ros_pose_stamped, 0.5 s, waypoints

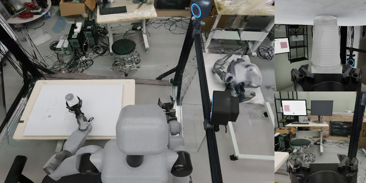R 543 -216 173, 97 12 -23, 13 -99 3, 88. L 552 557 141, 84 53 10, -53 85 0, 87. Camera -145 -34 1317, 54 3 -84, 1 -100 -3
right_pose: {position: {x: 0.5431, y: -0.2159, z: 0.1728}, orientation: {x: -0.781, y: -0.060, z: -0.621, w: 0.030}}
right_gripper: {position: 0.0878}
left_pose: {position: {x: 0.5523, y: 0.5568, z: 0.1412}, orientation: {x: -0.186, y: 0.644, z: 0.205, w: 0.713}}
left_gripper: {position: 0.0874}

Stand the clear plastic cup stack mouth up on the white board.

left_pose: {position: {x: 0.5381, y: 0.5485, z: 0.1407}, orientation: {x: -0.184, y: 0.646, z: 0.205, w: 0.711}}
left_gripper: {position: 0.0878}
